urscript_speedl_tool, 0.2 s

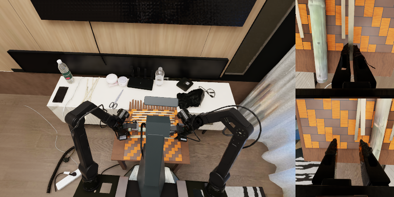R 178 925 356, -38 93 0, 2 0 100, 29. L -113 968 373, 36 93 0, 2 -1 -100, 7. Camera 1049, 1 83 56, 100 -1 0

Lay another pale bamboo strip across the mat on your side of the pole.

speedl(in_tool([0.000, 0.000, 0.000, 0.00, 0.00, 0.00]), a=5) # right
rq_move(176) # right
speedl(in_tool([0.056, 0.050, 0.021, -0.09, 0.03, 0.22]), a=5) # left
rq_move(255) # left
